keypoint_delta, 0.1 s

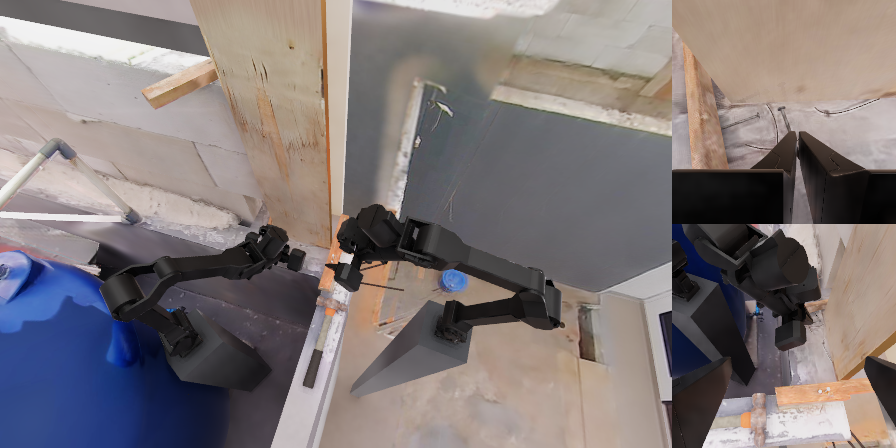R 7 689 320, -70 65 28, 36 -1 93, 86. L -160 924 439, 25 74 62, 93 1 -37, 1. Camera 975, 1 87 49, 100 -1 0

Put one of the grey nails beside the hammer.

L489473470512500492522500492
